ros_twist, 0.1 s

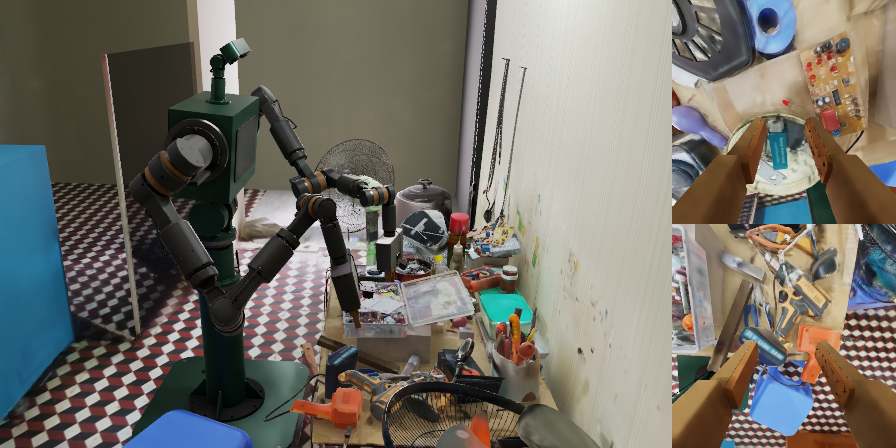R 436 -438 217, 26 3 -97, 12 -99 0, 39. L 507 30 98, 5 -2 -100, -27 -96 0, 27. Camera 525 -1776 939, -10 93 -34, 99 10 0

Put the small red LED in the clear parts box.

right_twist: {linear: {x: 0.000, y: 0.000, z: 0.000}, angular: {x: 0.00, y: 0.00, z: 0.00}}
right_gripper: {position: 0.039}
left_twist: {linear: {x: 0.000, y: 0.000, z: 0.000}, angular: {x: 0.00, y: 0.00, z: 0.00}}
left_gripper: {position: 0.027}
